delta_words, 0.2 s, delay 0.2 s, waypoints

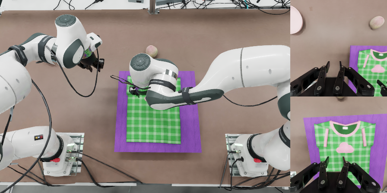R -20 870 293, 1 100 1, 100 -1 -8, 53. L -279 821 424, 0 100 0, 100 0 -1, 40. Camera 1042, -2 95 32, 100 2 0

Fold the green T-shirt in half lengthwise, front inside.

R left 68 down 19 near 1 tipaway 0 close 1 L tipaway 0 open 1
